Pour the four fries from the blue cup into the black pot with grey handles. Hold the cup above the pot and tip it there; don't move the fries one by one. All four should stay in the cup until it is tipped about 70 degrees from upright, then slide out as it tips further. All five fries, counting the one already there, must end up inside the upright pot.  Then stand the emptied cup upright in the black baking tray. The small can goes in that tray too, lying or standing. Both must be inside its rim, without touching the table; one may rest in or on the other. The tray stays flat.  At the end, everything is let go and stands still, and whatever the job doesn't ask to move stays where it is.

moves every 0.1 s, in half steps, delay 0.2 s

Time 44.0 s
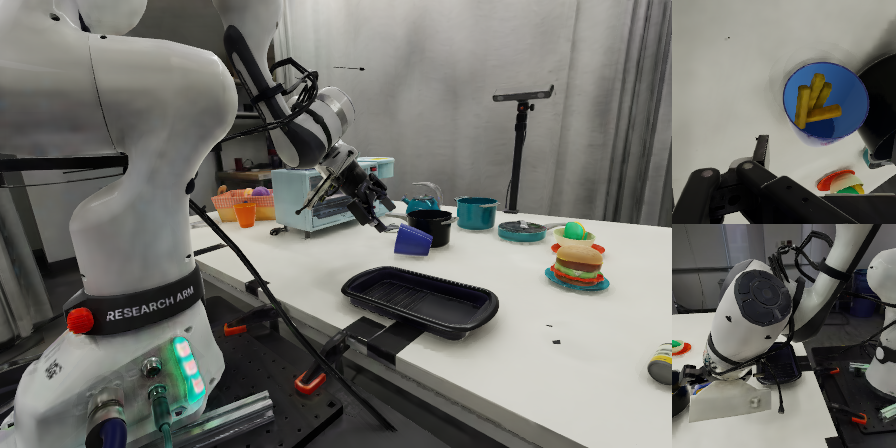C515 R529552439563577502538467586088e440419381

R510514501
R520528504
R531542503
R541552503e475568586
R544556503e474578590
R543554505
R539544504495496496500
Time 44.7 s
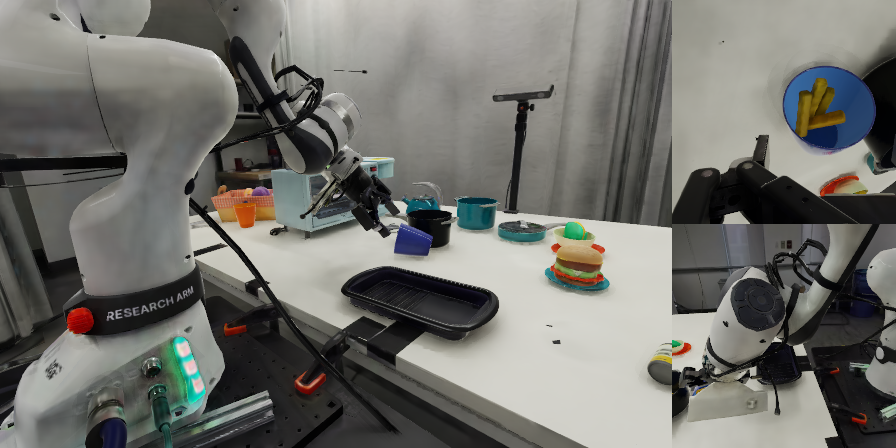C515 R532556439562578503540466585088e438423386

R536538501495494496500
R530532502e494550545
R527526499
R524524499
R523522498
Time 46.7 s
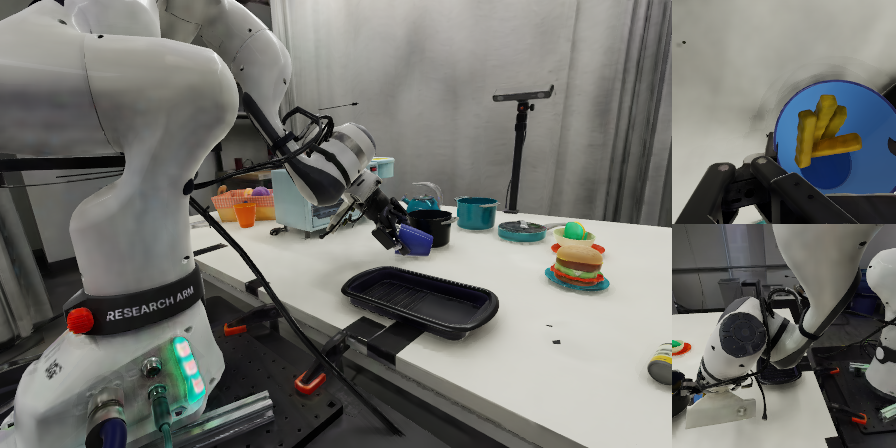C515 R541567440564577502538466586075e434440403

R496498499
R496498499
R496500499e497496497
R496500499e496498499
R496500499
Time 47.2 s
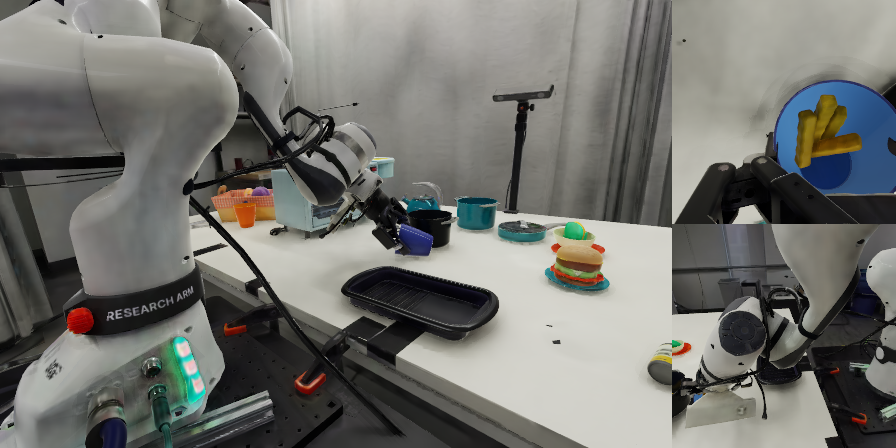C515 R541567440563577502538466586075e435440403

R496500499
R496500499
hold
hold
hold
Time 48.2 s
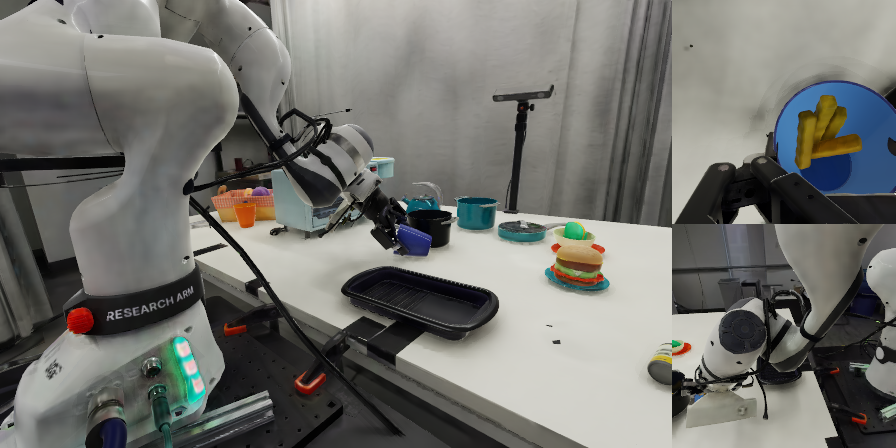C515 R540567439562578502538467586075e436438401

R498476496500500503490
R492454491502498507490
R489440488505496522490
R486430486508494538490
R486424486510494550490
R491418489513492553490
R501412496515494541490
R500408494515494538490
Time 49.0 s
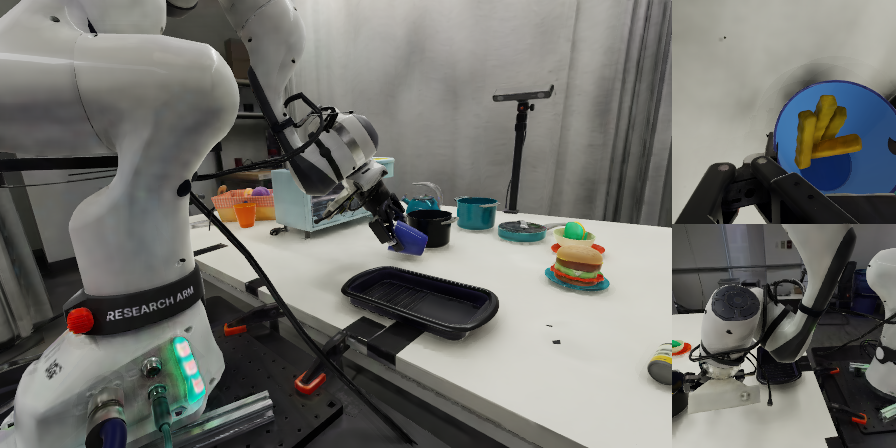C515 R537564438549587504541473587075e448426390

R491422492511492540490
R485436493510492547490
R490440497507490550490
R500440503509490552490
R510440516509490552490
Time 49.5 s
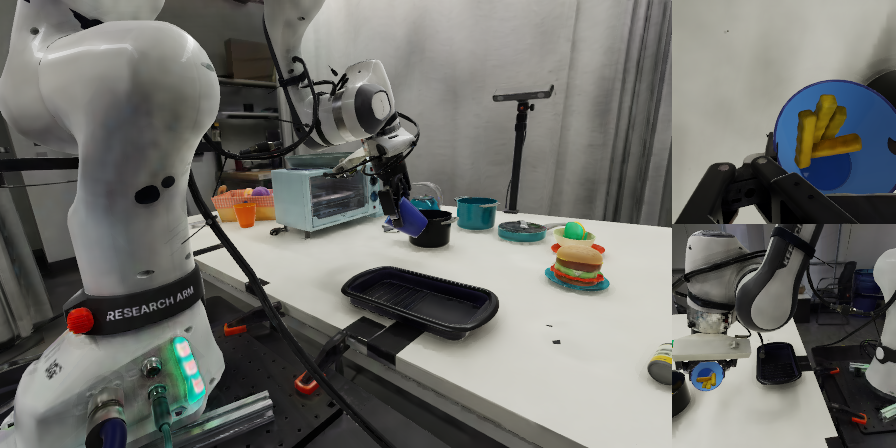C515 R536550438522596515545476586075e463414366

R518448528510492553490
R525458539509492555490
R534470547511492556490
R542486553509492555490
R548502558508494556490
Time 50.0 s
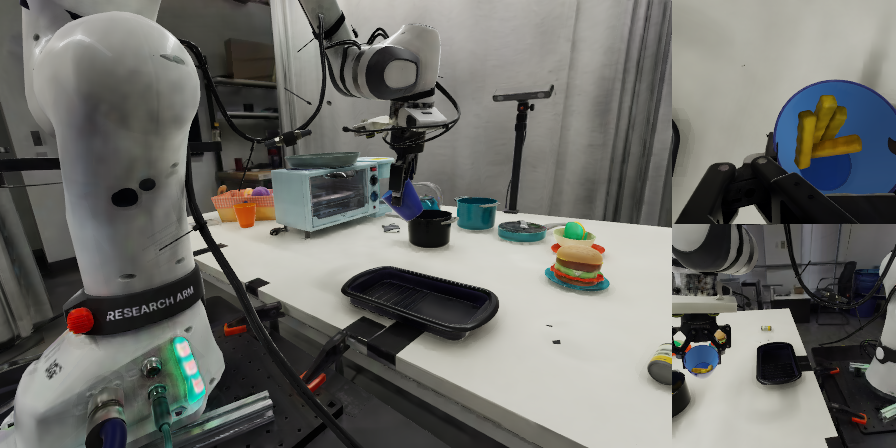C515 R534539439489597522544485588075e465413361

R552512559506494558490
R555518562506494558490
R558520562506494558490
R569524571506496549490
R575528576505496541490
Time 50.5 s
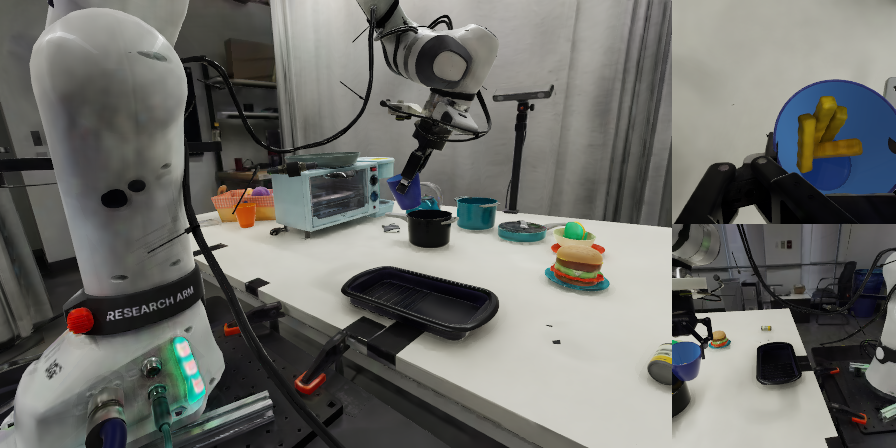C515 R537534448457586527542493590075e479422367

R568528565501498530490
R563528558499500520490
R555524549494504513490
R551518542492506509490
R546514536491508508490
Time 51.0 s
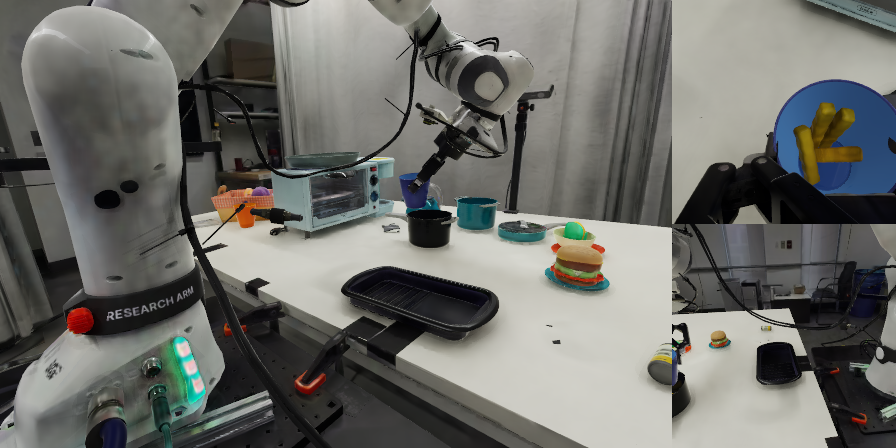C515 R545536459441575529538495592075e495439375

R541516526491508508490
R537518518489508509490
R534520513488508508490
R531522510489508507490
R529522509489508507490
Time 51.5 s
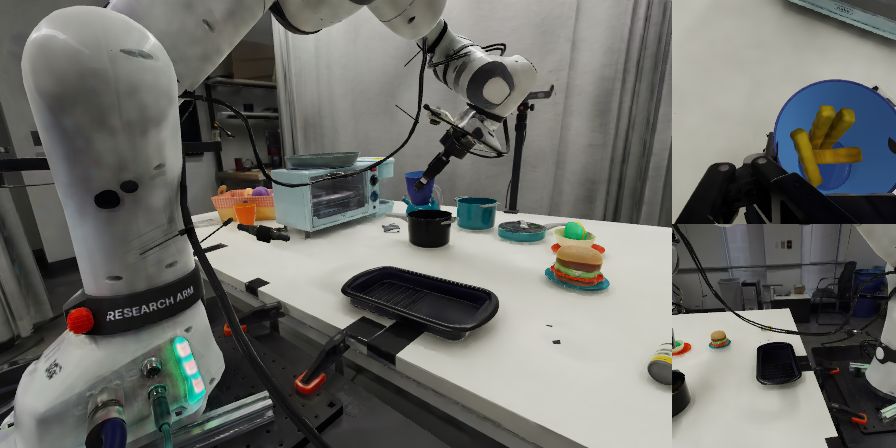C515 R550536466440575529538494592075e499448378

R528522508489508507490
R524520502489508507490
R521520497489508507490
R516520493488508508490
R515520492486508507490
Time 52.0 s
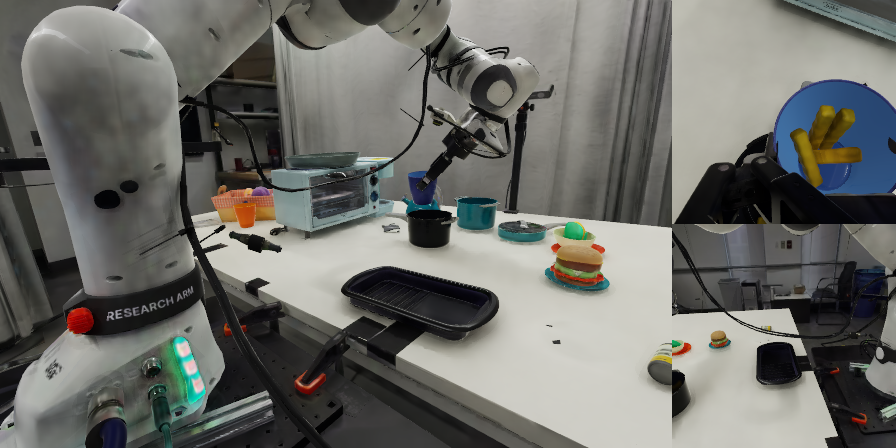C515 R552536469440574530538494592075e501453380

R515518489488508505490
R516518490489506504490
R515510492493504502490
R511502496
R506496500
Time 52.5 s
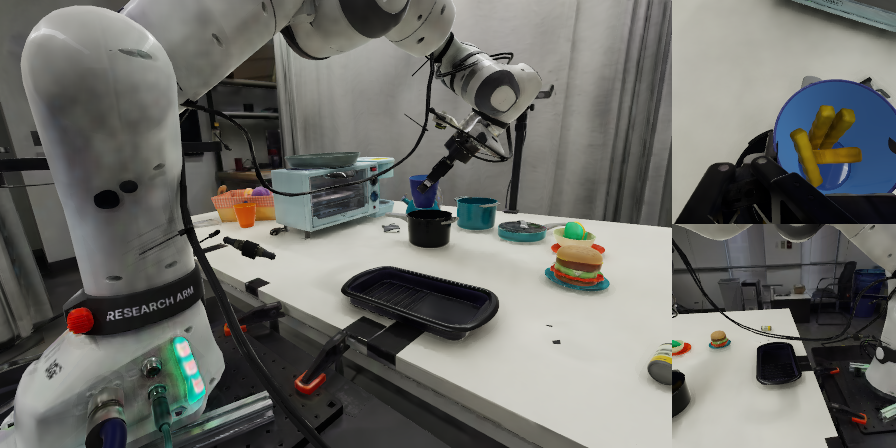C515 R553539469438573528540499591075e503457381

R502494501
R497494500
R496496499
R496500499
R497500497
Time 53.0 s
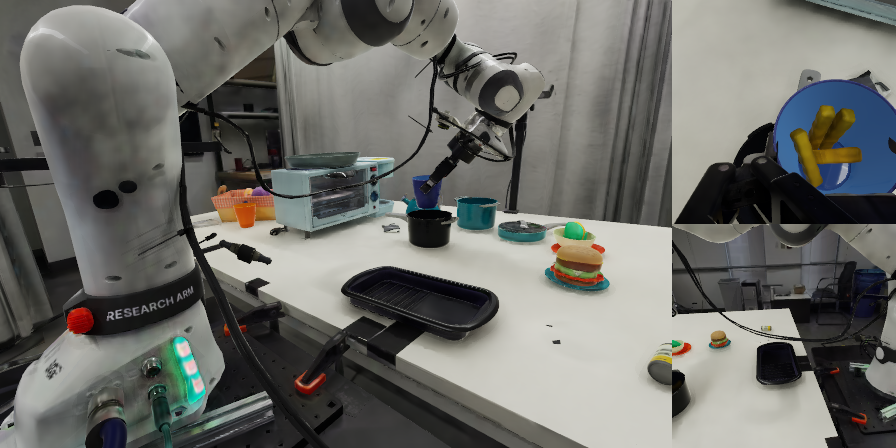C515 R555539469439574528541500591075e504459381

R497500497
R497500497
R497500497
R497500497
R497500497
R497500497
R497500497
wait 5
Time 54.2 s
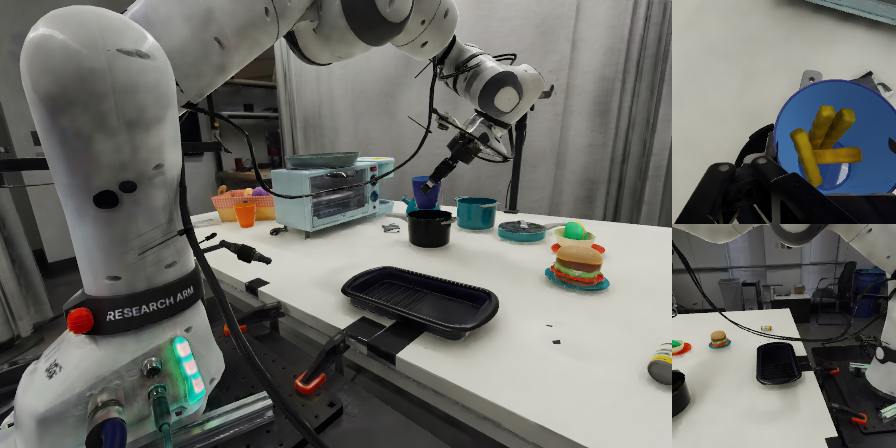C515 R554539468438574527541500591075e504459381

hold
hold
hold
hold
R503502503
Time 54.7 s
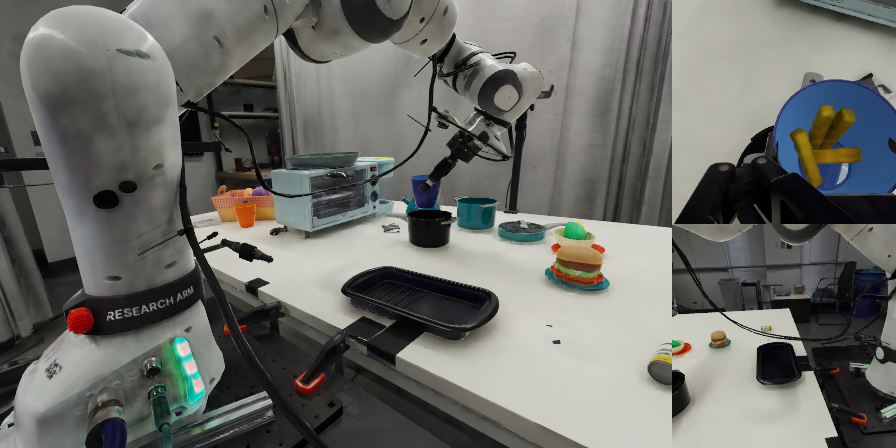C515 R554539468438574527541500591075e503458380

R503502503
hold
hold
hold
hold
hold
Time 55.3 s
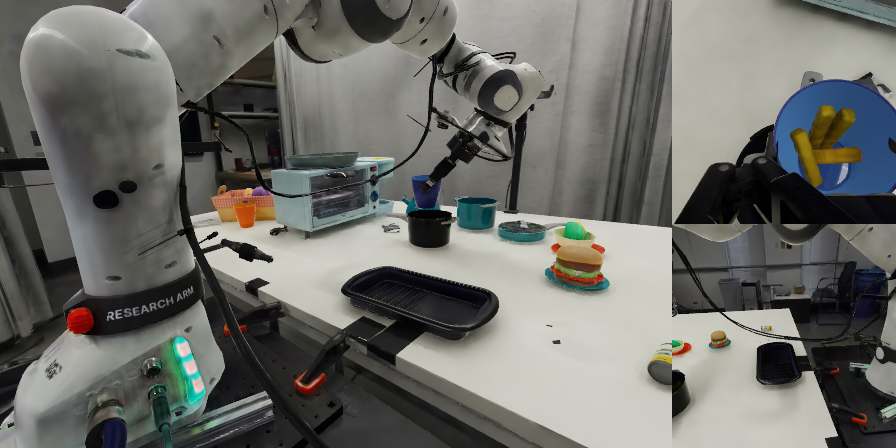C515 R554539468438574528541500591075e503457380

R502500501512494492490
R502500501525488482490
R499498502536482476490
R492492501542480475490
R486486501545480475490
R484484500546480476490
R484484497546480476490
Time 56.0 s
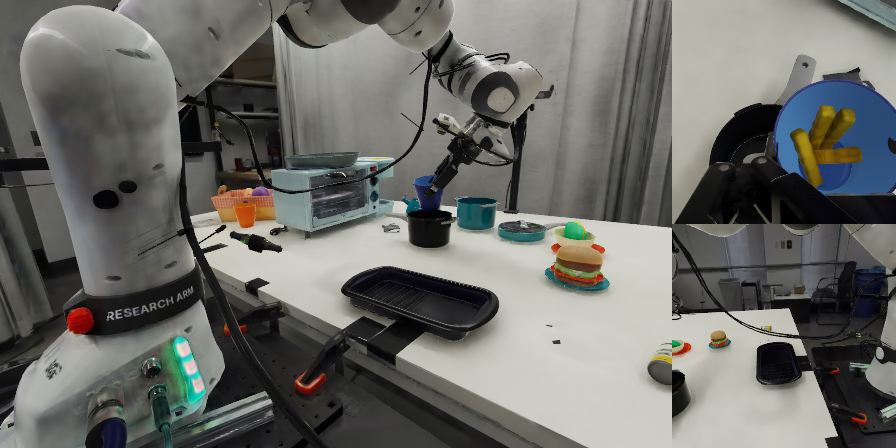C515 R557541469446577535530479593075e501451379

R485486496546480476490
R487486497547480475490
R489486501547480475490
R490484502547480475490
R492484504546480473490
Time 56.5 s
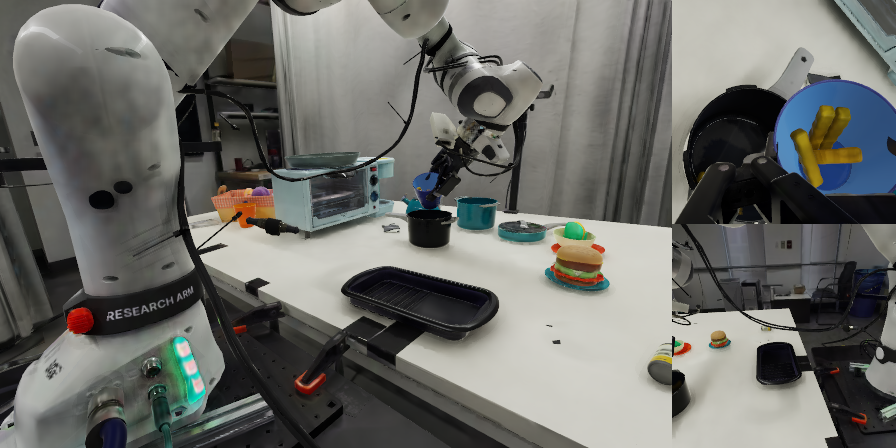C515 R557540469454574549511450586075e498442374

R493484505547480472490
R493482505547480472490
R495484506549480473490
R498484506549480473490
R499486507549482473490
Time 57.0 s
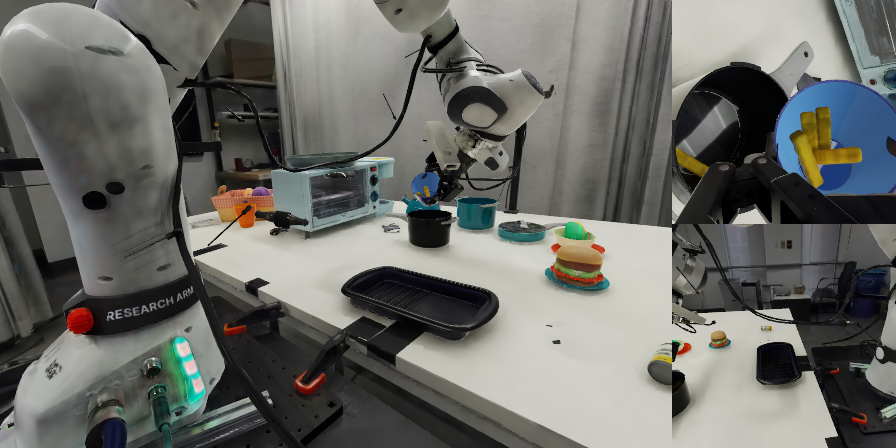C515 R556540469458567562489429569075e498438369

R501486508549482473490
R502486510547482472490
R504486511549480470490
R507488514550482472490
R508490515549482473490
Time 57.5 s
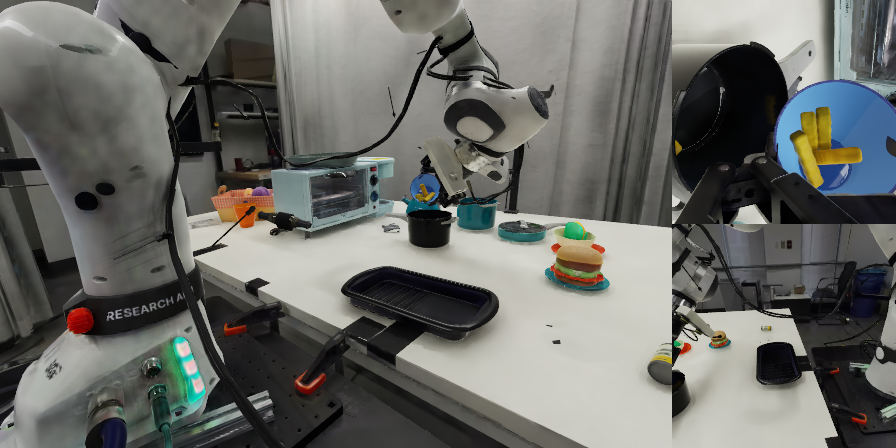C515 R555540469460555573467417544075e500437364

R510490516548482477490
R510488516546482479490
R511484517545482480490
R513482519544484482490
R517478520543484484490
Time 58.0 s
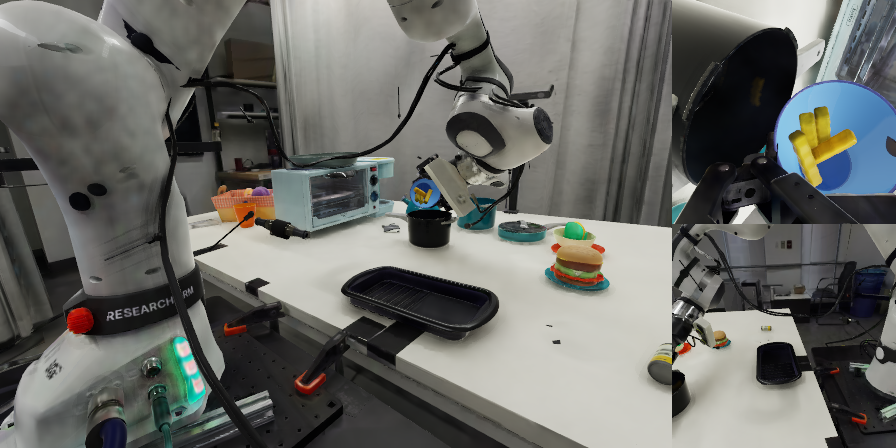C515 R553541468459544580447417519075e503439361

R520478520541486485490
R522476521541486485490
R523478519541486485490
R523478519541486485490
R526478519541488485490
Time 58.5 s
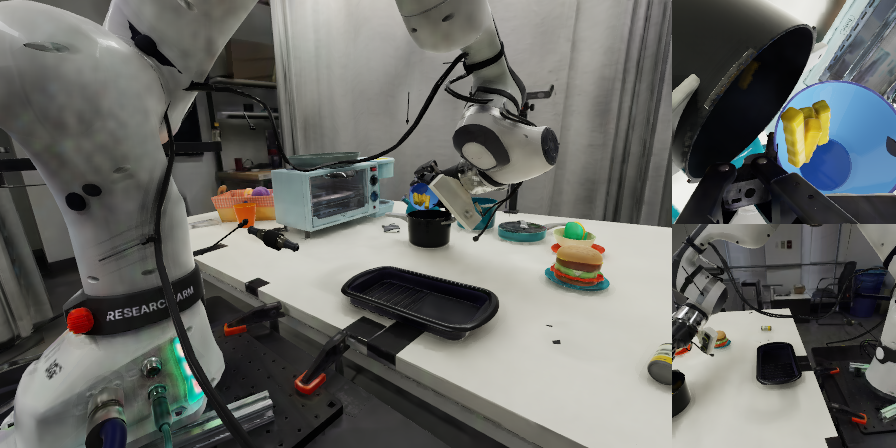C515 R552541468455534582436423497075e507443358

R524478518541488485490
R526478516541486485490
R524478515541486485490
R525480513541486485490
R525482511532490490490
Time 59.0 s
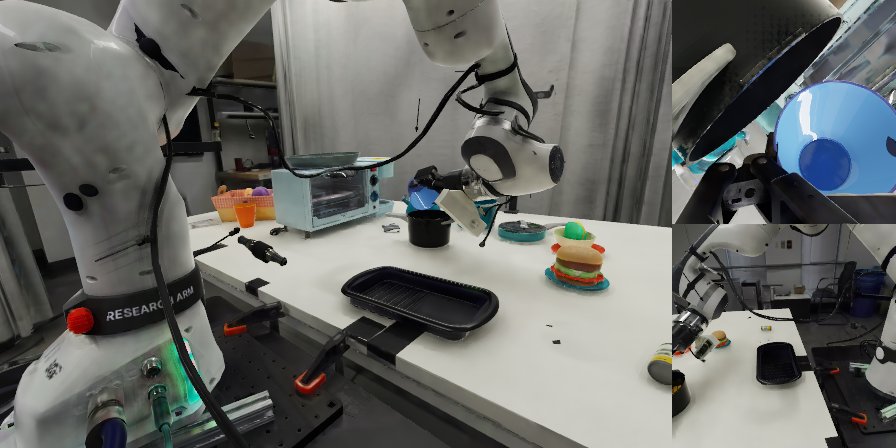C515 R552540469451524584429433478075e510449357

R525486508522494495490
R523486506517496499490
R522484505513496500490
R519482505510496501490
R520484504510496501490
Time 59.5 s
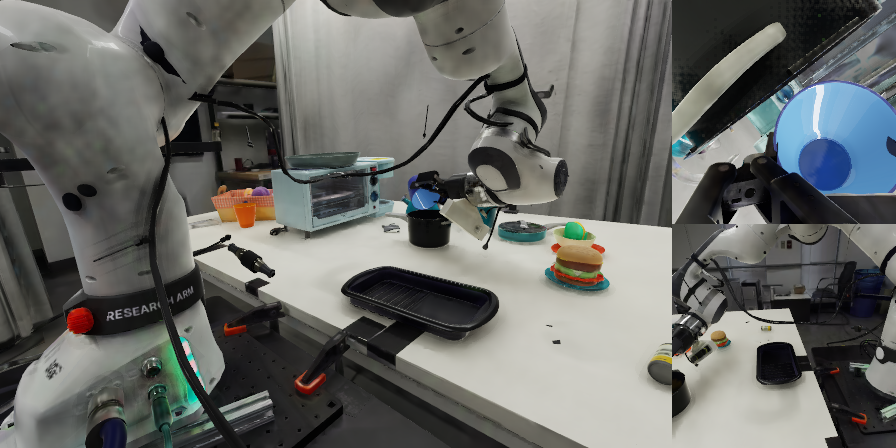C515 R552540470449517584426441468075e513453356

R520486504507498501490
R517492501
R512496502
R503498503
hold
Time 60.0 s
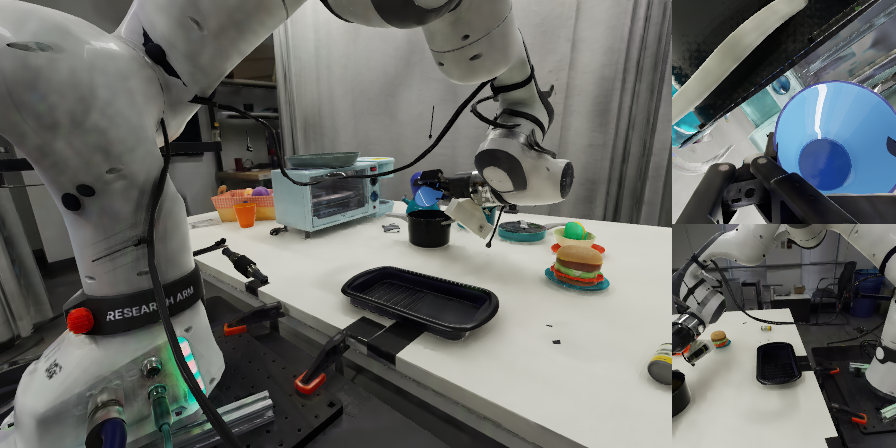C515 R555538470448514584427442464075e514456356

R497498503
hold
hold
hold
hold
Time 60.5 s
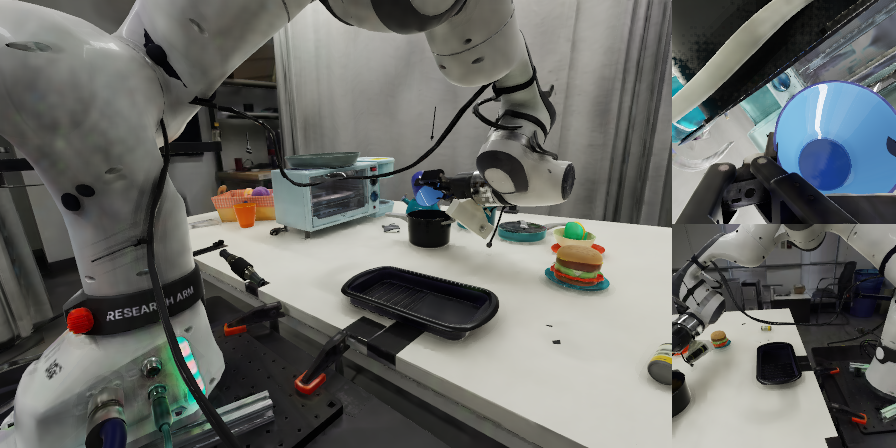C515 R555538471447513584427442463075e515457356

R487498476482502503490
R476494451466506506490
R465492426452508507490
R457488411442510504490
R450486401438512503490
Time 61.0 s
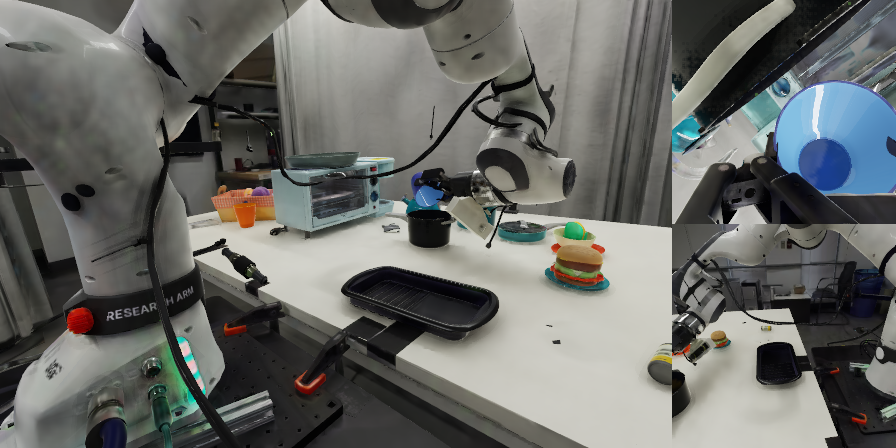C515 R554538469447517583429437468075e513454355

R446488397438512503490
R443492394436514504490
R441498396436514504490
R441502399436514504490
R443502400438512503490
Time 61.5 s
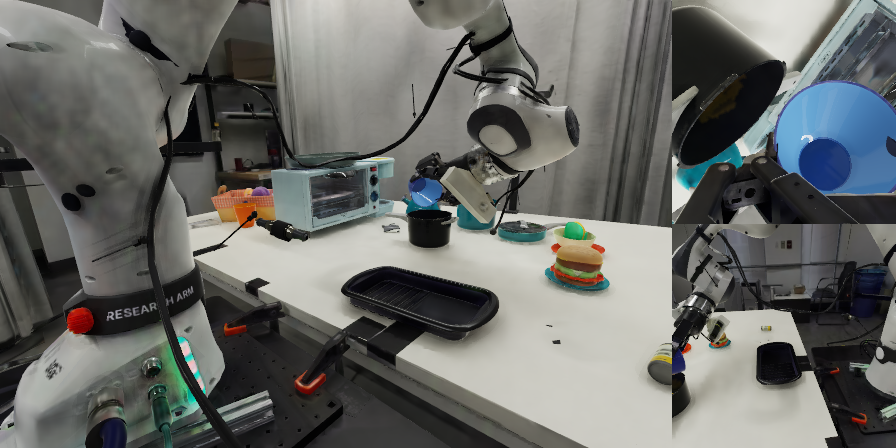C515 R549536454448541575433426494075e503436353

R445502401438512503490
R449500402439514501490
R449502402441514502490
R450502404441514502490
R450504404442514504490
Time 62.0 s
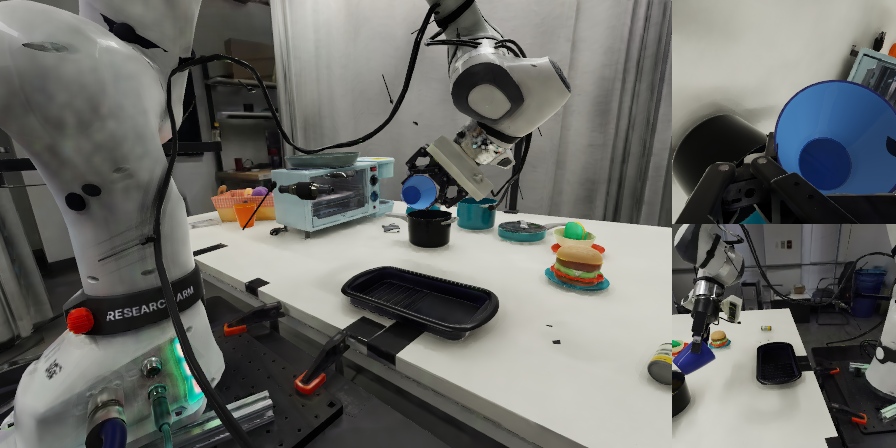C515 R541537438449564558437427525075e490424353

R449504405443514502490
R448504407445514503490
R448502407444512505490
R445502407444512505490
R445500407445512506490
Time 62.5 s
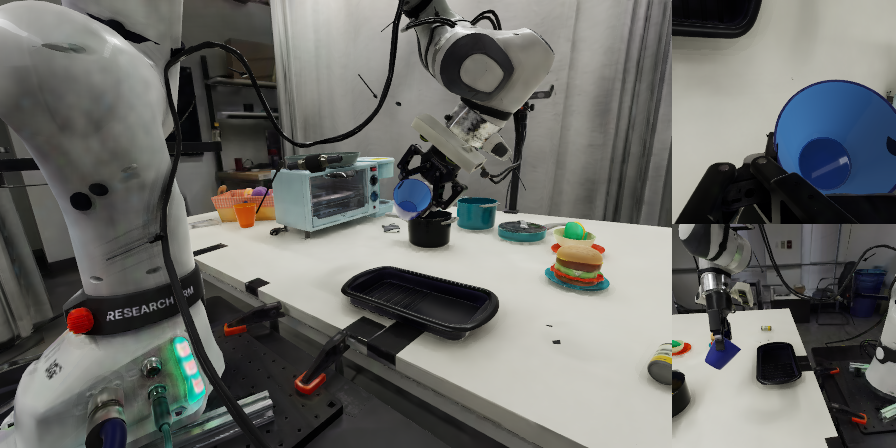C515 R534539421449579534442439554075e481417353

R447500408445512506490
R447500408447512507490
R445502410447510507490
R447506411447510507490
R449516415447510507490
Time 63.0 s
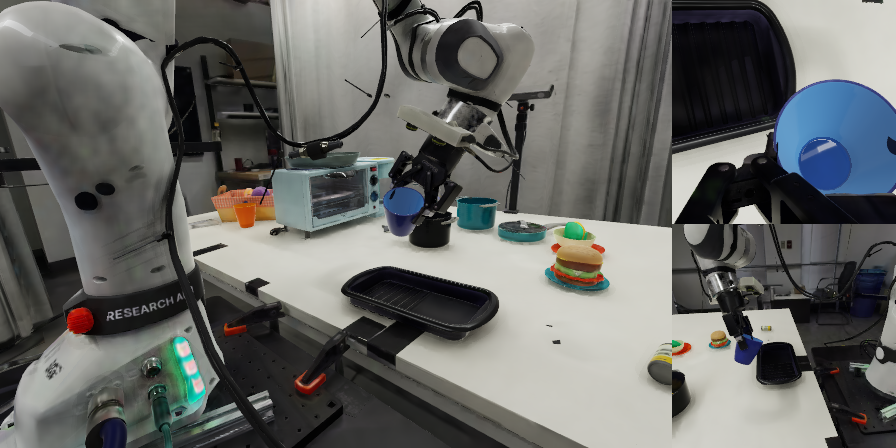C515 R526540405446584508449460576075e476415353

R450526419447510507490
R456544431445510509490
R461560444445510509490
R474552465462508508490
R483558483476504506490
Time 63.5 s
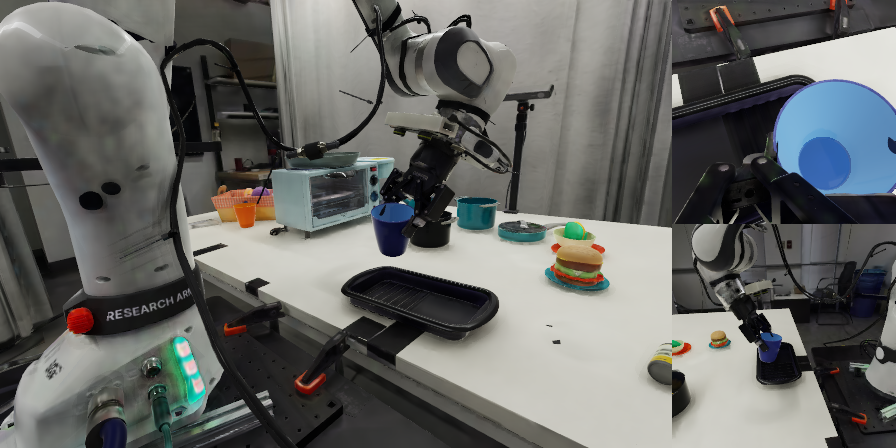C515 R519544389442580482455487588075e476416355

R494552492488502505490
R500550497493502502490
R504548501
R505544504
R505538504498500499490
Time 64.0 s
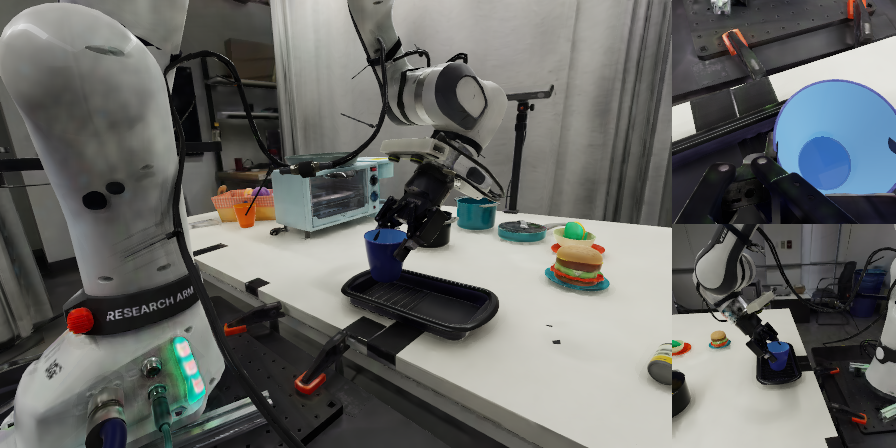C515 R515553385439574473458498591075e482420359

R505534504
R505530504
R505528504
R503526505
R503526505
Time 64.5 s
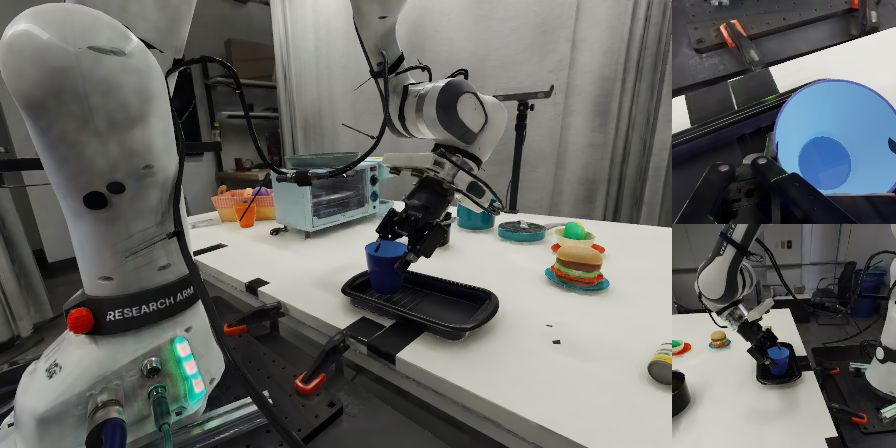C515 R515558385438574472458499591075e485422361

R503522505e514510502
R502518504e512508502
R503512505
R503510505
R503508505
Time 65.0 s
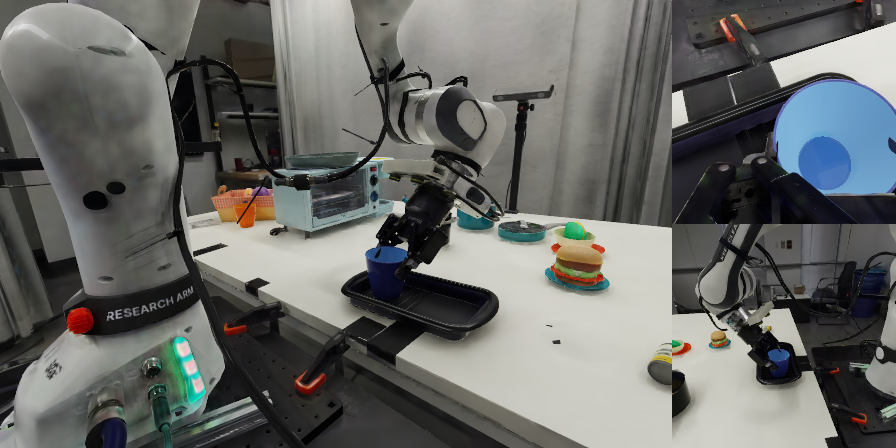C515 R515561384438574472458500591075e486424361

R503508505
R502508504
R500506503
R499504502
hold
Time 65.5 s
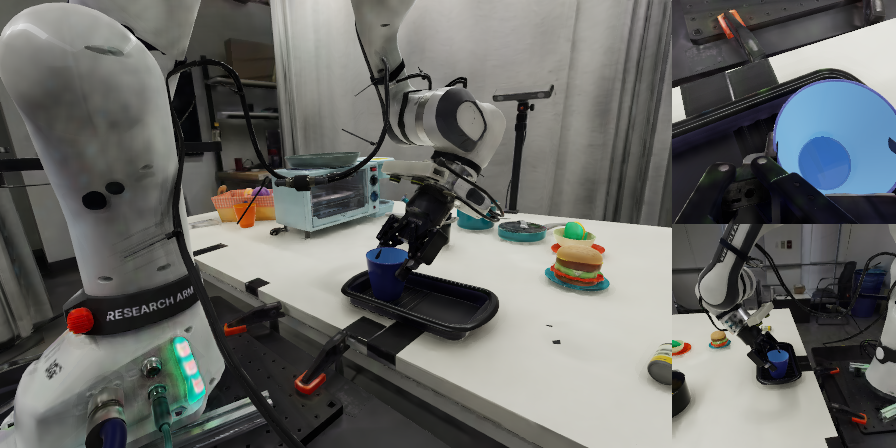C515 R516561385439574472458499591075e487424361

hold
hold
R500502500499500502514
R500502500499500502513
R500502500499500502513
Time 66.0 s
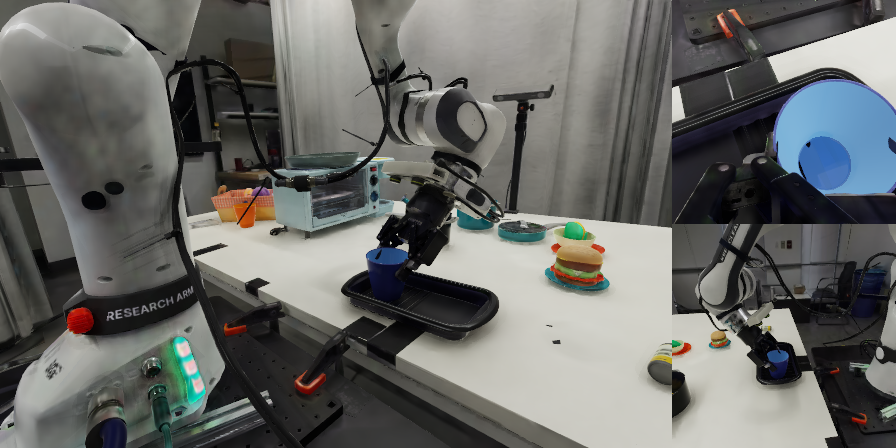C515 R516562385439574472458499591075e487424361

R500502500498500499507
R516476509
R532452514
R539410512
R536376504
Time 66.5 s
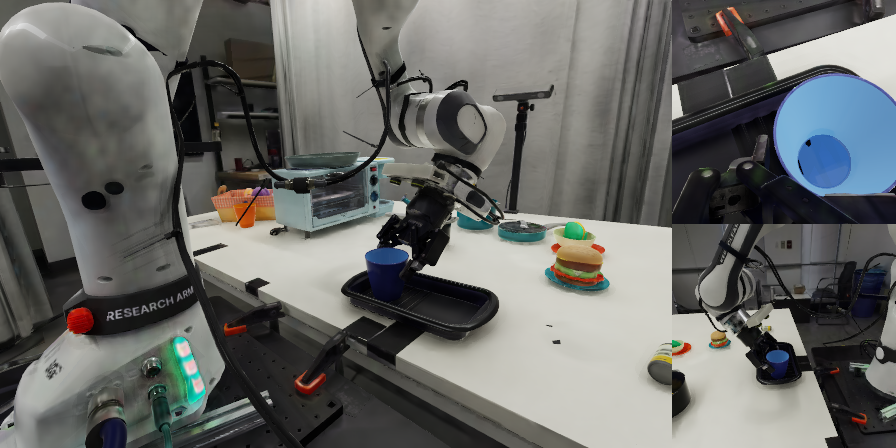C515 R517562386439574472458500591088e487424361

R545388478503498497500
R553410453506496490500
R558438434509494486500
R559460424512492486500
R561476424516492484500
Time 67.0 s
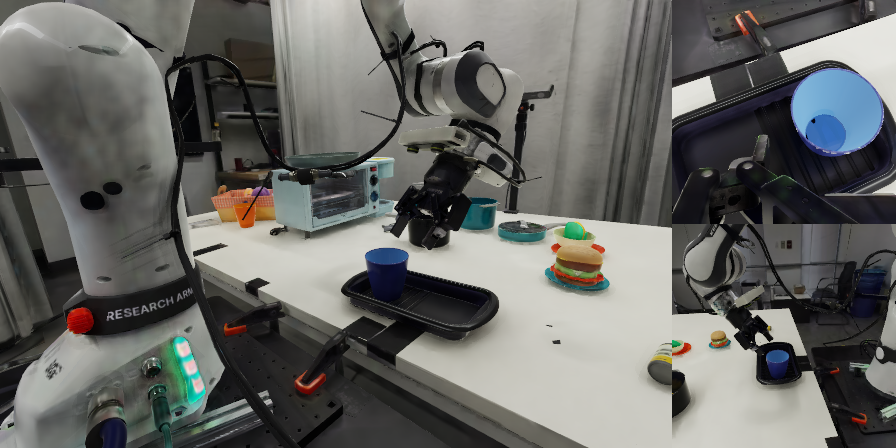C515 R527548385443577473458501591088e485421358

R563484428515490482500
R539488447513490488500
R537486447513490485500
R539486447514488483500
R548486436515488482500
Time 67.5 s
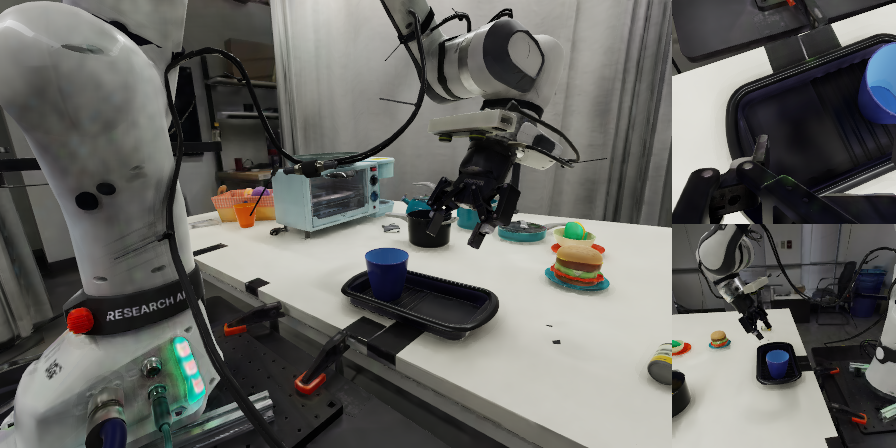C515 R541546374451584476456500590088e483419353

R531484448513490488500
R534484445513490485470
R540486443514490483470
R551486436514488480474
R532486449512490486483
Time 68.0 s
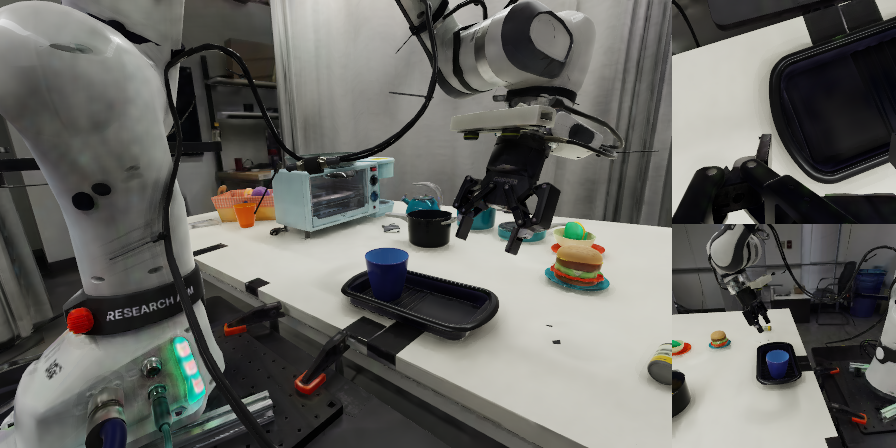C515 R551546365460590480453499588080e483418350

R534486447512490486492
R539486447513488485500
R551488439514486480500
R534486450512488486500
R537490447513490485500
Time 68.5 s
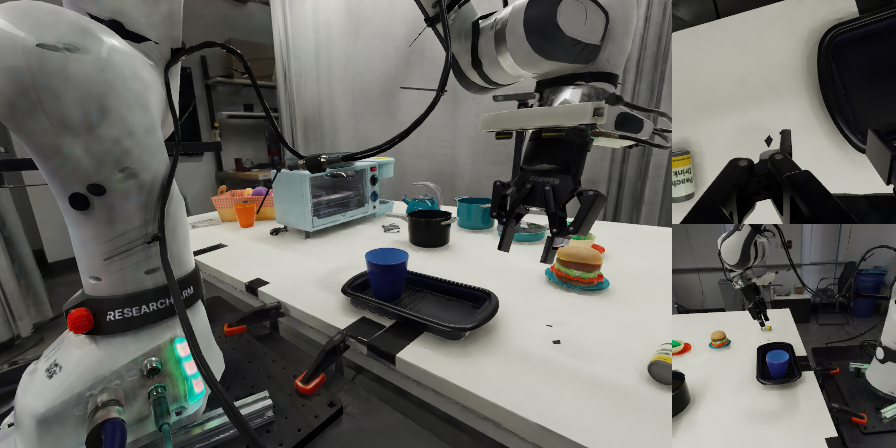C515 R562546356471594484450499587058e483418347

R542492447511488483500
R553496443514488480500
R534496456512490486500
R537504456514490486500
R544512456516490484500
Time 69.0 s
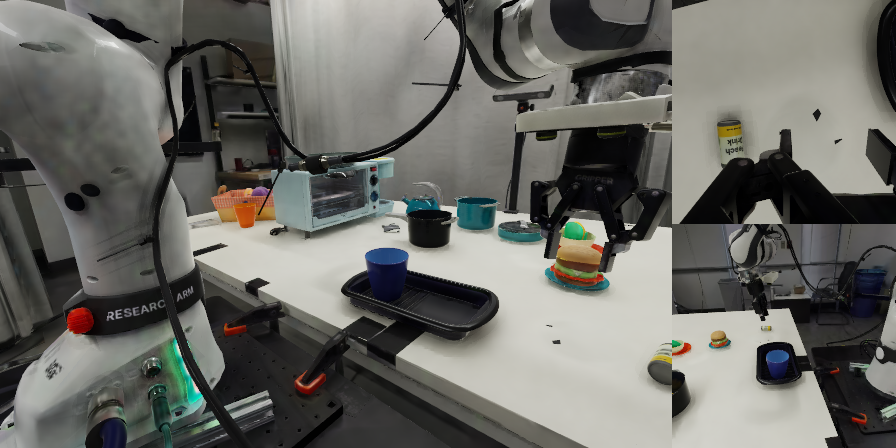C515 R573546345482598488446500584058e484418343

R551518454517490483500
R541516461513492488500
R534520466512492489500
R532520475511492491500
R532520480509492492500
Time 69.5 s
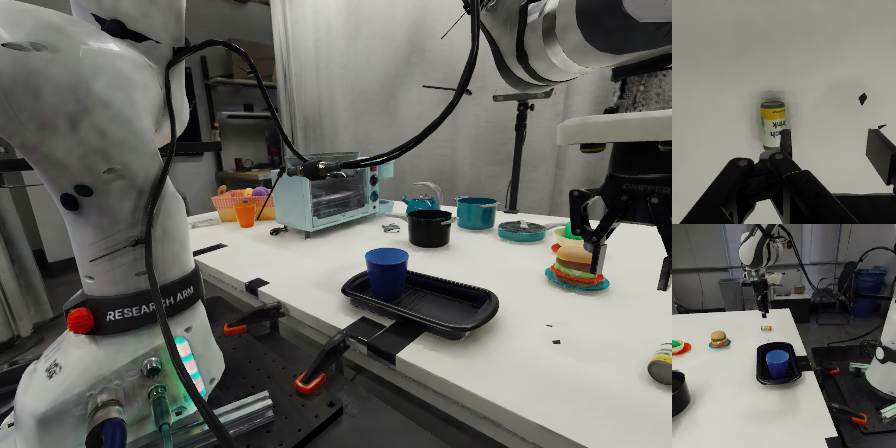C515 R582548336491599493443501582058e486419340

R530520483509494492500
R526516485508494494500
R523512488508494494500
R519510490507494495500
R518508491507494495500
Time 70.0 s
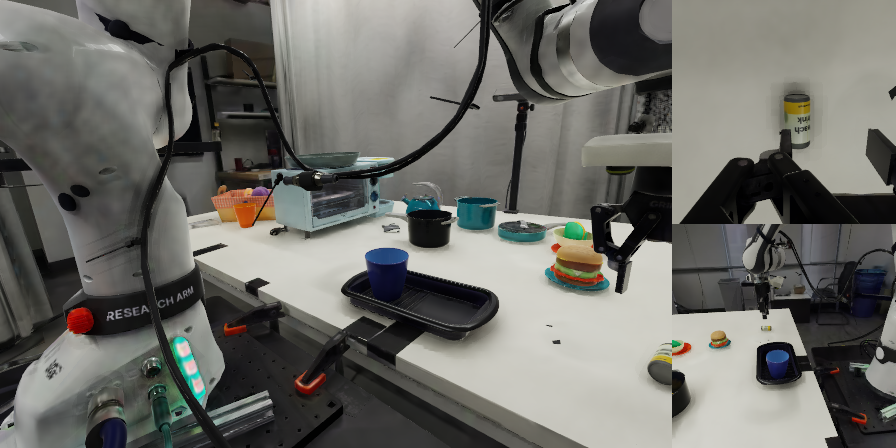C515 R586552332496600496442501581058e490421339

R518508491507494495500
R516506493507494495500
R514504496507496498500
R510500501507496498500
R509498502507496498500
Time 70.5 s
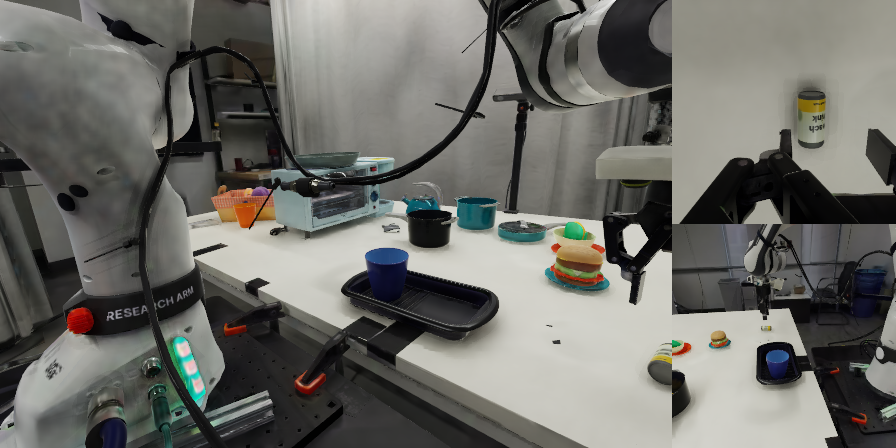C515 R589554330498600497441501581058e491423338

R505496504504496498500
R505496504504496498500
R503496503504496498500
R503496503504496498500
hold
